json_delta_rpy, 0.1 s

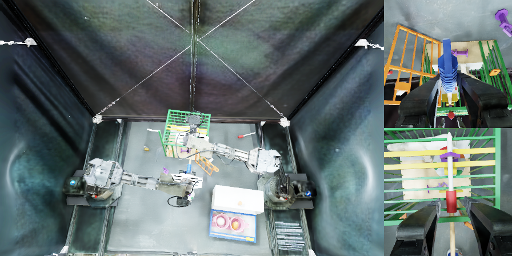R 206 -8 224, 44 -7 -90, -11 -99 2, 30. L 52 10 172, 48 -8 -87, 12 99 -3, 20. Camera -216 10 1234, 44 -1 -90, 1 -100 2

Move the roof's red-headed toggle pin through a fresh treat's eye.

{"right": {"position": {"x": -0.6, "y": 0.3, "z": 8.6}, "grip": 0.50}, "left": {"position": {"x": -7.3, "y": 2.5, "z": 0.8}, "rotation": {"roll": 0.1, "pitch": 0.1, "yaw": -0.2}, "grip": 0.00}}
